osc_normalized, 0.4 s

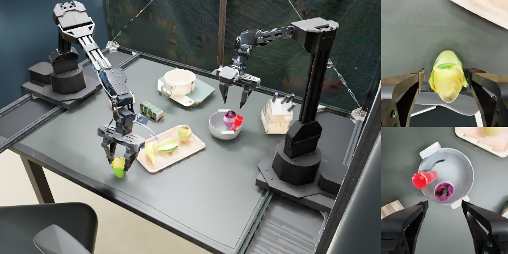R 143 -188 104, -26 1 -97, 0 100 1, 54. L -250 9 41, -26 1 -96, 2 -100 -1, 50. Camera -810 -574 803, 68 40 -62, 51 -86 0

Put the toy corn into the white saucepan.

[0.000, 0.000, 0.000, 0.000, 0.000, 0.000, -1.00, -0.007, -0.017, 0.036, -0.018, 0.005, 0.000, 1.00]
